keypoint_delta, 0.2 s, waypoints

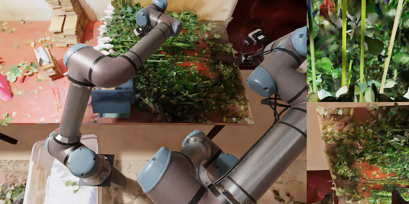R 389 581 489, 3 87 50, -100 1 5, 88. L -68 846 856, -35 94 -3, 8 -1 -100, 27. Camera 1795, 0 88 47, 100 0 0

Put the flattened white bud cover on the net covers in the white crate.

L434458497508500472493500517
